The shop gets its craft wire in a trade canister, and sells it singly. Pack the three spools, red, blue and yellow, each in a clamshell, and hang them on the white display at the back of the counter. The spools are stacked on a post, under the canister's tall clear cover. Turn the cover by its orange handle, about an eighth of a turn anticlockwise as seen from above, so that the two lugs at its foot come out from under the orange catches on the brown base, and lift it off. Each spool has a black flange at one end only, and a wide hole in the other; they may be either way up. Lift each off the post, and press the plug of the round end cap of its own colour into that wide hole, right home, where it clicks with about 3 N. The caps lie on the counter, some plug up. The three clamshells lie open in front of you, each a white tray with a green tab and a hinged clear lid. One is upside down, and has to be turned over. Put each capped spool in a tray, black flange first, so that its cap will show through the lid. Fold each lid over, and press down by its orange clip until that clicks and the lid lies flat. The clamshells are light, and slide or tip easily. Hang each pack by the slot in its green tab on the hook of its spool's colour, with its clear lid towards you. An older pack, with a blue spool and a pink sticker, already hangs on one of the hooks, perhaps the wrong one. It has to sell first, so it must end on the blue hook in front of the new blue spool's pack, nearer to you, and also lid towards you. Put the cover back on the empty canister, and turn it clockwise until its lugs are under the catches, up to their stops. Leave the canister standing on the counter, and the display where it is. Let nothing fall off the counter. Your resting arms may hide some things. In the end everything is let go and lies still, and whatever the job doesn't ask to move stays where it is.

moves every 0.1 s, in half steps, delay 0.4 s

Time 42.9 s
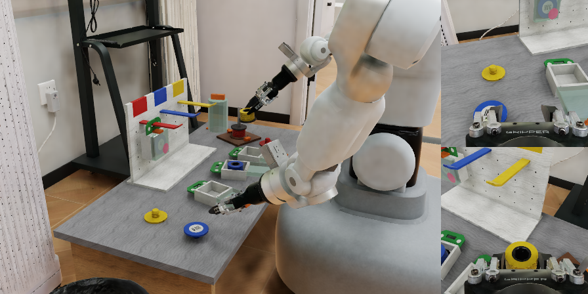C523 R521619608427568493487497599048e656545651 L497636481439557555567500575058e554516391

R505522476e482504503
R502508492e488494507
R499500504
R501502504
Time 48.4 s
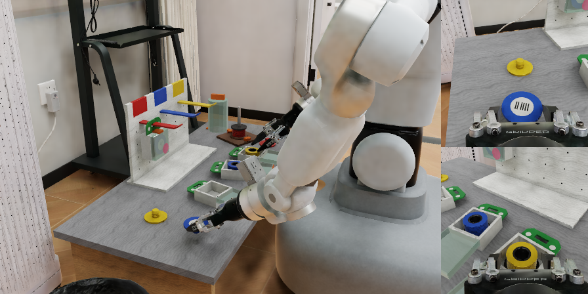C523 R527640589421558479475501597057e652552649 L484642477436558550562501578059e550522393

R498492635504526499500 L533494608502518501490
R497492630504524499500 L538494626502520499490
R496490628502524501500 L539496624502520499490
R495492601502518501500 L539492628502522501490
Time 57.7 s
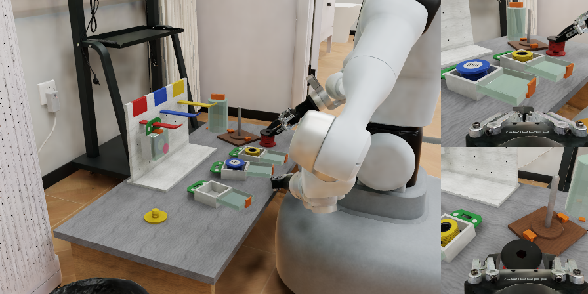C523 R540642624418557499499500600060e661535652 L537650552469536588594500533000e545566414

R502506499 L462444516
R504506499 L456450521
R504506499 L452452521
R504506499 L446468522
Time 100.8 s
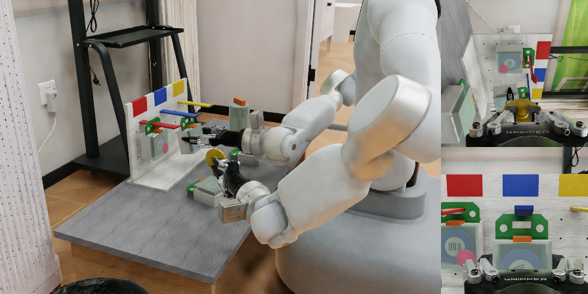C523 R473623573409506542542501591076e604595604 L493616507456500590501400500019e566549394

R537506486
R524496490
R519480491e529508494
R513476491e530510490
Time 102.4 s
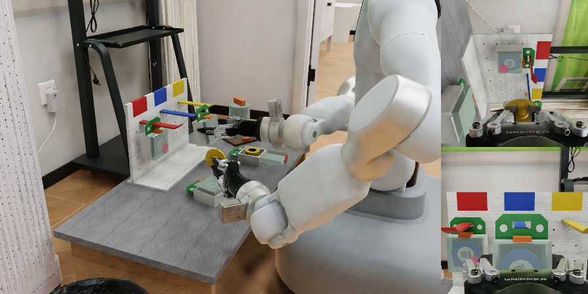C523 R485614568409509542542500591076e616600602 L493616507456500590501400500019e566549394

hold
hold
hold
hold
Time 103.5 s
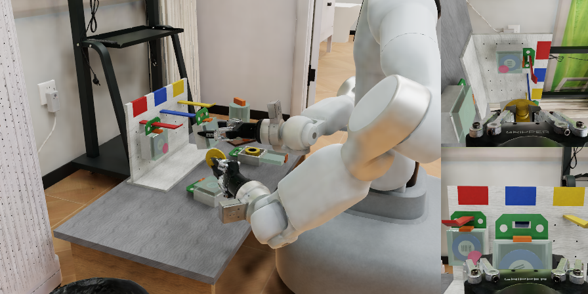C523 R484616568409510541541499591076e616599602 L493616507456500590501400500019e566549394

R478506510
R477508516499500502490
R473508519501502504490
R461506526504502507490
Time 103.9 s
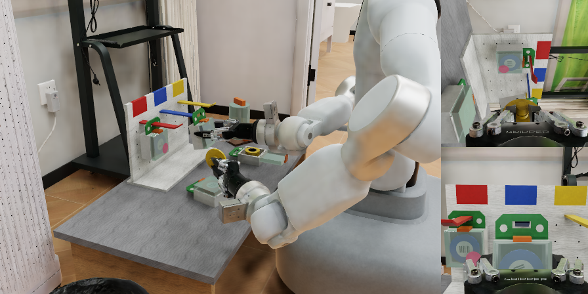C523 R482617569409510541541499591076e615599602 L493616507456500590501400500019e566549394

R450498527505502510490
R446488528505502510490
R451488525503502509490
R458486521502500509490
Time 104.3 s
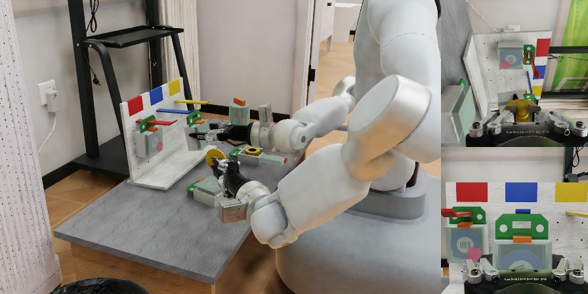C523 R477619571409508540541500591076e612599601 L493616507456500590501400500019e566549394

R466484517502500507490
R471484514502502507490
R474484511500502506490e469488506
R476484510e472486510
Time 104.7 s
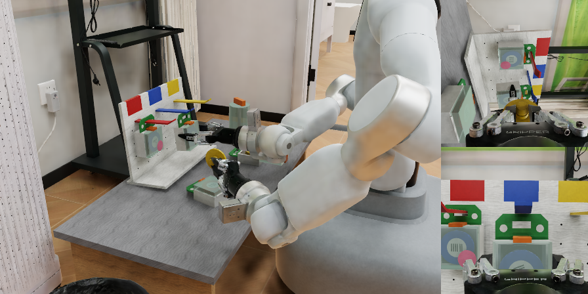C523 R469620575409503541541499591076e607598600 L493616507456500590501400500019e566549394

R479482508502500507490
R481482507502500507490
R481484507
R480482505
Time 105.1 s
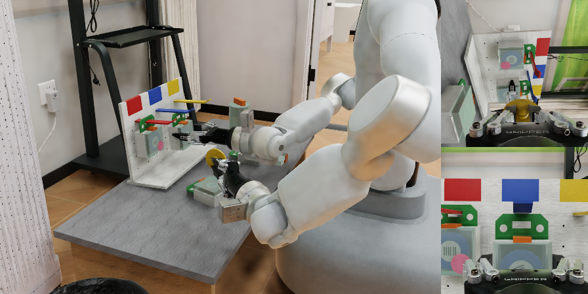C523 R464621577409501541541500591076e603597600 L493616507456500590501400500019e566549394

R485482502
R491482502e486492506
R494482500e488492507
R494482500
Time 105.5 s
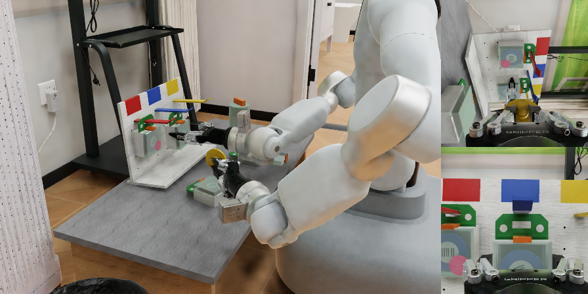C523 R462621579409500541541499591076e600596600 L493616507456500590501400500019e566549394

R494482500
R494482500
R494482500
R496486501
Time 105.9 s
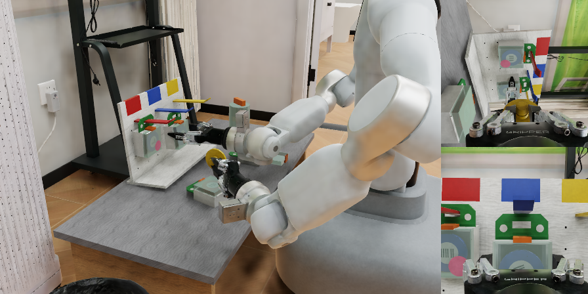C523 R461621579409500541541499591076e599595601 L493616507456500590501400500019e566549394

R496490499
R498492499
R498494499
R498494499
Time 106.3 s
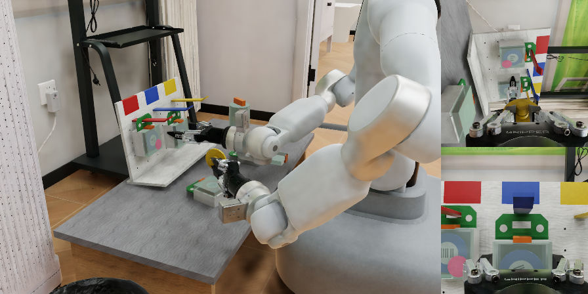C523 R461620579409499541541499591076e598595601 L493616507456500590501400500019e566549394

R498494499
R498494499
R498494499
R498494499
R500496500
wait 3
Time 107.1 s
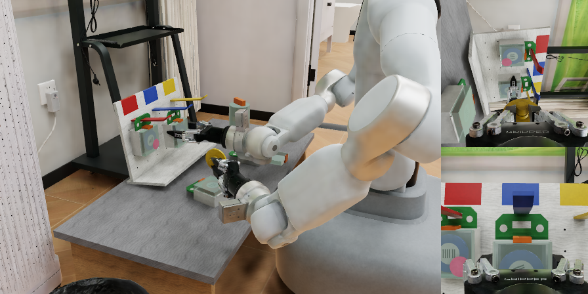C523 R460619579409499541541500591076e598595601 L493616507456500590501400500019e566549394

hold
hold
hold
hold
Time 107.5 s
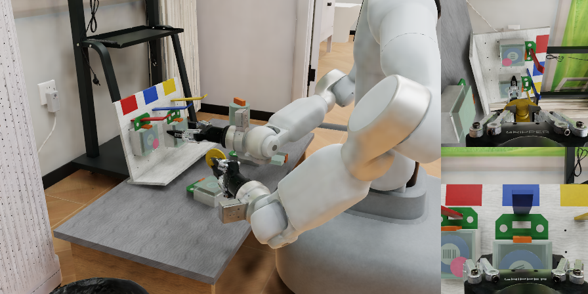C523 R460619579409498541541500591076e598595601 L493616507456500590501400500019e566549394

hold
R507502496 L521500508500508500490
R514506494499500498490 L541500516500516500490
R520510489497500495490 L549500519498520499490
R520514487498498493490 L546498520498520499490
R520516487498498493490 L526496512500512500490
R520516489498500493490 L507496504
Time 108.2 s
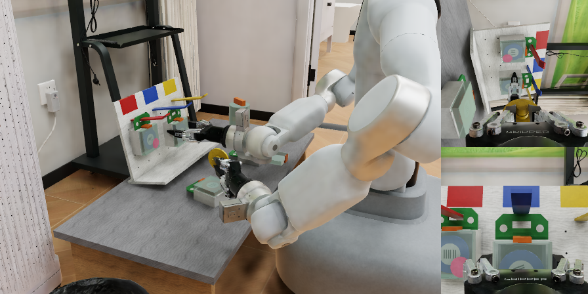C523 R461618579409498542542500591076e599595601 L496616509459500591500400500019e566549394

R520518489496500493490e501496511
R520518489496500493490e500496513
R517516491498498493490
R517518492500500494490
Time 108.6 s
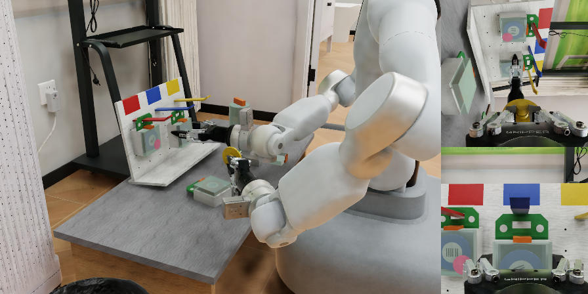C523 R464619578409501541541500591076e601595602 L504616512469500595500400500019e565548394

R515518492500500494490
R515518492500500494490
R515518492498498493490
R515520490498498493490
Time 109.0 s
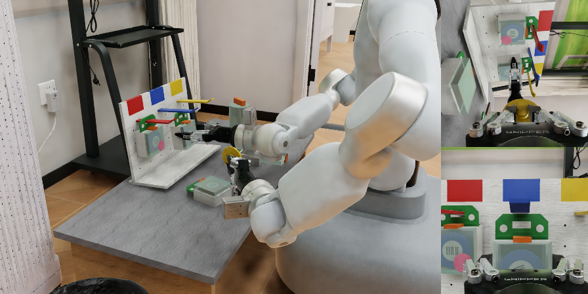C523 R467620576409504541541501591076e601595604 L503616512469500595500400500019e565548394

R522524488497500491490
R529528486495500488490
R537528482495500488490
R539528482497500489490
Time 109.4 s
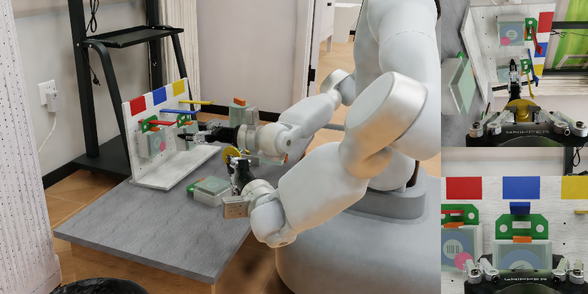C523 R469621575409507541541501591076e603595604 L503616512469500595500400500019e565548394

R551522475498498491490
R561522470500498494490
R562514468500498494490
R555510470500498494490
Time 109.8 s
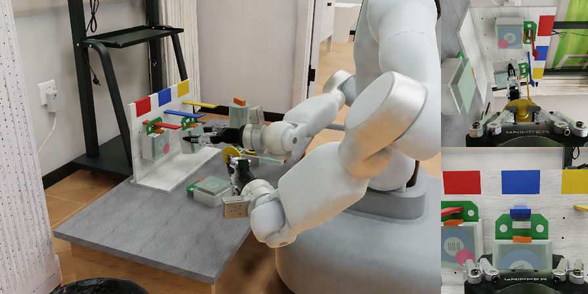C523 R474623573410512542542501591076e606596605 L503616512469500595500400500019e565548394

R535512479500498494490e539514487
R521506485500498494490e536514484
R518508495498500491490
R516502494500500494490
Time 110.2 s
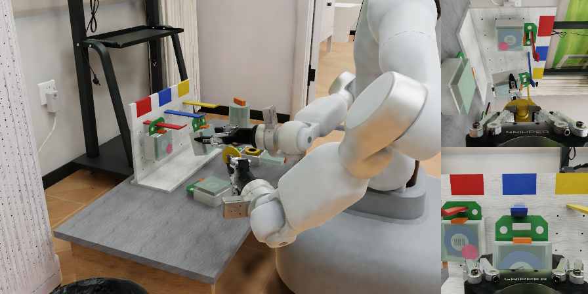C523 R483621569410512542542501591076e611597605 L503616512469500595500400500019e565548394

R513514498500500492490
R513524500501500490490e522508490
R511524499501500490490e523510486
R509524497499500489490
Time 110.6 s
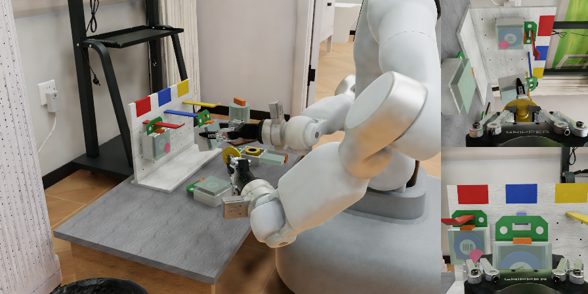C523 R486616567409511541541502591076e615599603 L503616512469500595500400500019e565548394

R510528495499498489490
R503534497498498491490
R498538499501498490490
R499540504501500490490e510506488
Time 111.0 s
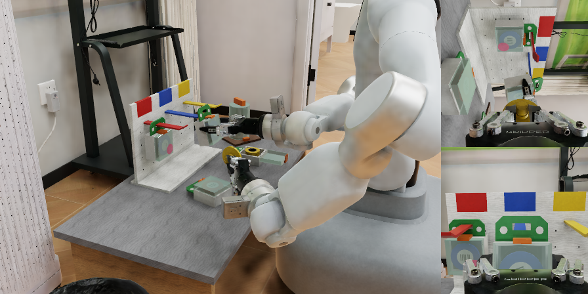C523 R486612567410511541542502591076e617599602 L503616512469500595500400500019e565548394

R504538499501500490490e514506487
R507540498501500490490
R509540498501500490490
R509540498501500490490
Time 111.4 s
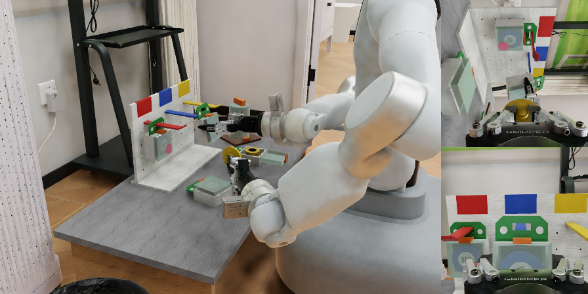C523 R485611568409511541541502591076e616599602 L503616512469500595500400500019e565548394

R509540497501498490490
R509540497501498490490
R507536498500500492490
R507534498500500492490
R507536498500500492490
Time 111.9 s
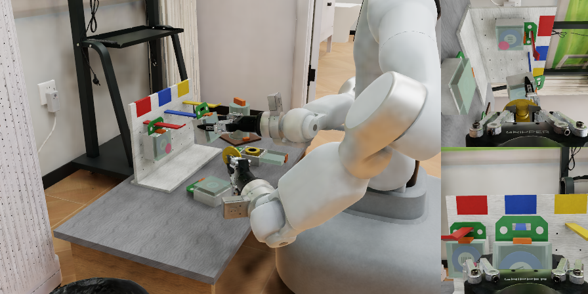C523 R485611568410511541541502591076e617600601 L503616512469500595500400500019e565548394

R506534500500500492490
R506526500500500494490
R504518499
R502512499
R502510499
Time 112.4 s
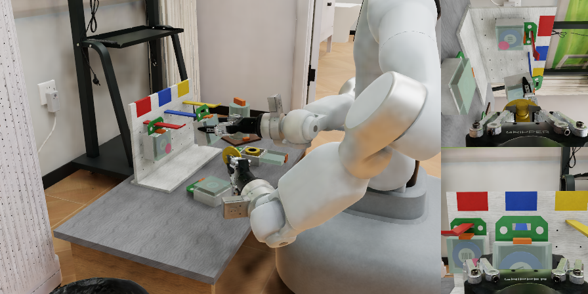C523 R485613567410513541541501591076e617600601 L503616512469500595500400500019e565548394

R503506497
R502504499
hold
hold
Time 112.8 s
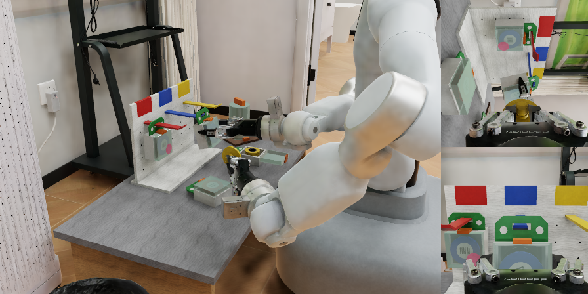C523 R486615568410514541542500591076e618600601 L503616512469500595500400500019e565548394

hold
hold
R496500499
R494500498
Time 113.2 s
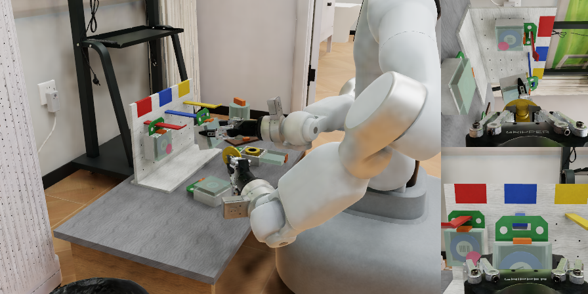C523 R486616568410515541542500591076e618600601 L503616512469500595500400500019e565548394

R491500502
R491502503
R490502505
R490502507
R488502507
R488502507
R488500507
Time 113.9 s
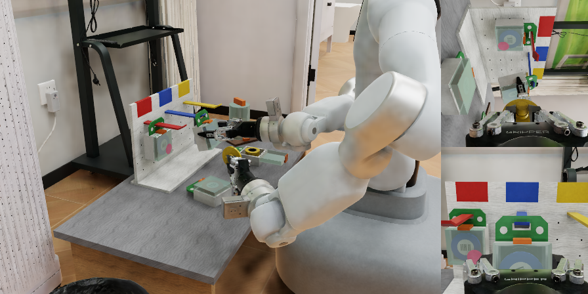C523 R485617568410515541541500591076e617600601 L503616512469500595500400500019e565548394

R488500507
R492500506
R497500503
R498498501
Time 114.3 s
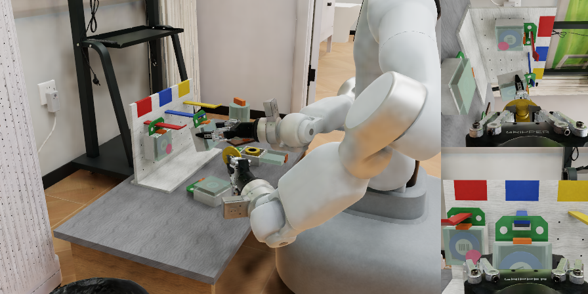C523 R483618568410515541541500591076e616600601 L503616512469500595500400500019e565548394

R497500503
R497500503
hold
hold
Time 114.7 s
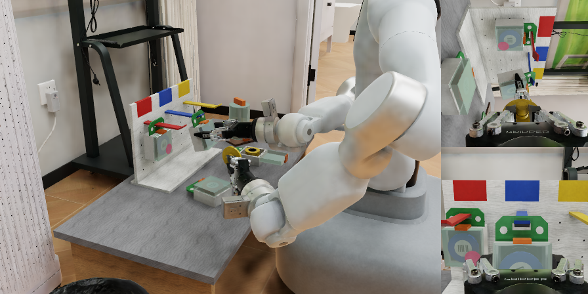C523 R482618569410515541541500591076e616600601 L503616512469500595500400500019e565548394

hold
R499498502
R498496501
R495496503
R491496503501500502490
R488498505503500505490
R486498506502500507490
R486498504503502505490
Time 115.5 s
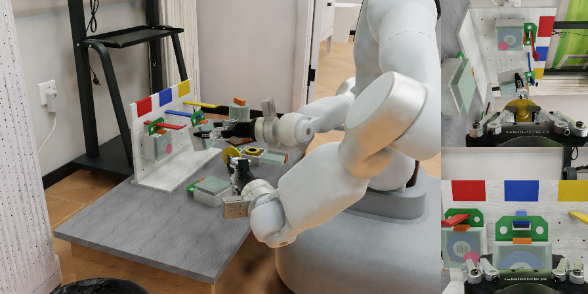C523 R481618569410515541542500591076e615600601 L503616512469500595500400500019e565548394

R487498502505502506490
R493496502
R498500499
hold
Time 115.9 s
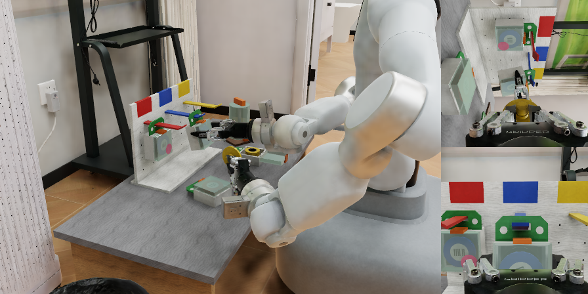C523 R479618571410512542542500591076e614600600 L503616512469500595500400500019e565548394

hold
R501496496
R501496496
hold
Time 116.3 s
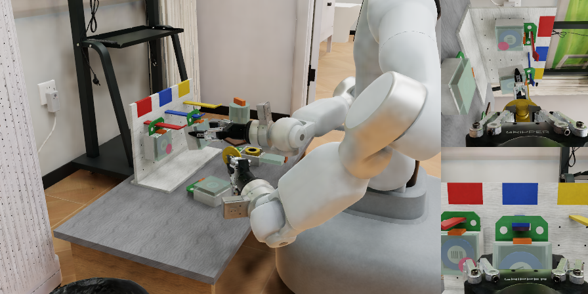C523 R478617571410510543543500590076e613600600 L503616512469500595500400500019e565548394

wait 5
R483500509501500502490
R466500517502500507490
R458502523504502507490
R462502522505502506490
R468502516503502505490
R478502512
R483502509501502502490e475490507
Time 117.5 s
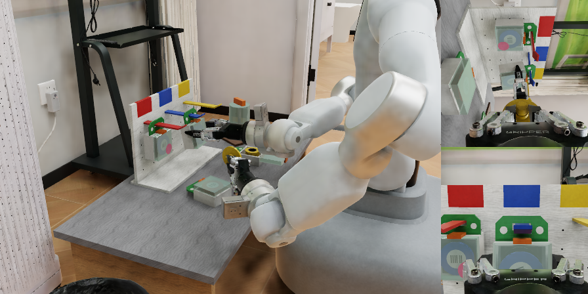C523 R474617573410506542542500591076e611599599 L503616512469500595500400500019e565548394

R485500510e474488511
R483500508503500503490
R485502508
R486504506501500502490
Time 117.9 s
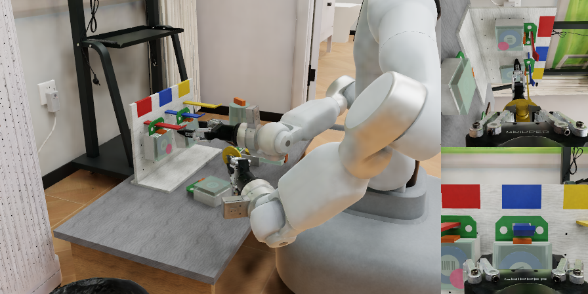C523 R469617575410503543543500590076e606598599 L503616512469500595500400500019e565548394

R484502504
R491502503
R495502503e488492507
R497502503e488494507
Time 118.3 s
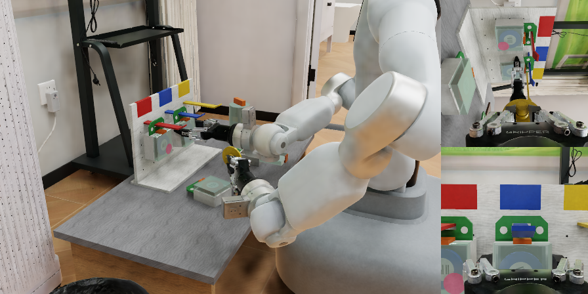C523 R466617577410500544544500590076e603597600 L503616512469500595500400500019e565548394

hold
R501504504
R501504502
hold
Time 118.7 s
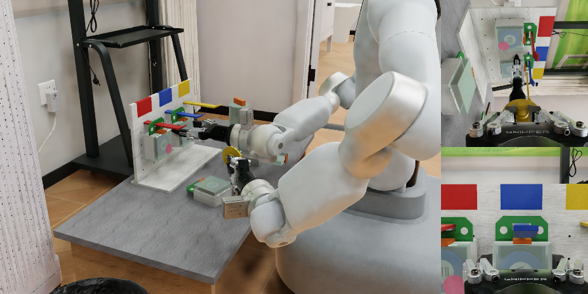C523 R464617577410500544544500590076e601596600 L503616512469500595500400500019e565548394

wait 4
R500500500502500501516
R500500500502500501516
R500500500500500500514
hold
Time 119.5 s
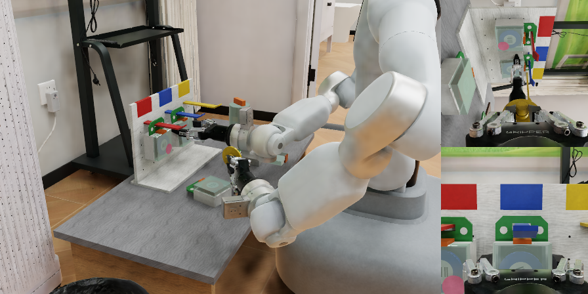C523 R464617577410500544544500590076e601596600 L503616512469500595500400500019e565548394

hold
hold
hold
R521508492
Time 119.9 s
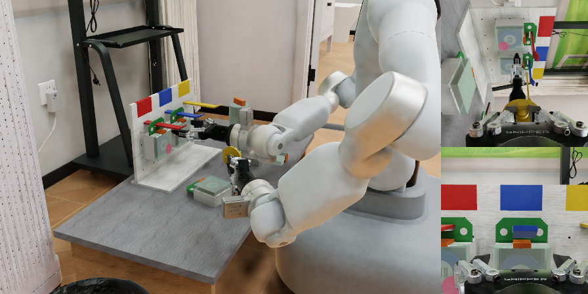C523 R464617578410499544544500590091e601596600 L503616512469500595500400500019e565548394

R541514481
R547524476
R542526479499498498500
R522538490497498491500
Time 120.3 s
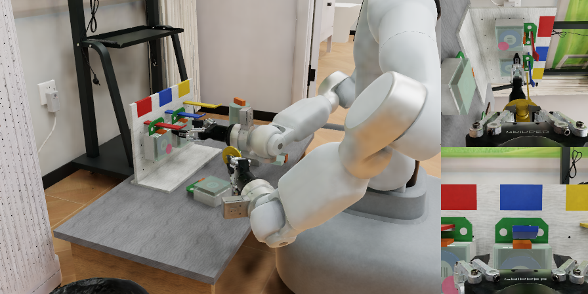C523 R465617577410499544544500590091e601596600 L503616512469500595500400500019e565548394

R502548499494498486500
R481574509488498476500
R470600518486498469500
R460586522489498474500
